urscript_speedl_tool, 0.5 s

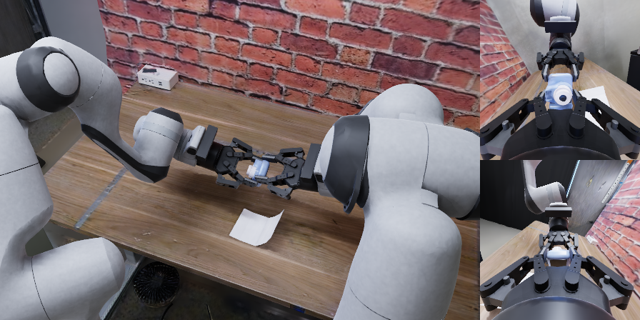R 62 801 778, -87 25 42, 33 -33 88, 49. L 40 836 801, 94 25 -25, -32 34 -88, 53. Camera 981, 0 70 71, 100 0 0

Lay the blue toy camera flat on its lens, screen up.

speedl(in_tool([0.001, 0.000, 0.002, 0.00, 0.00, 0.00]), a=5) # right
rq_move(229) # right
speedl(in_tool([0.002, 0.003, 0.001, -0.01, 0.01, 0.00]), a=5) # left
rq_move(1) # left
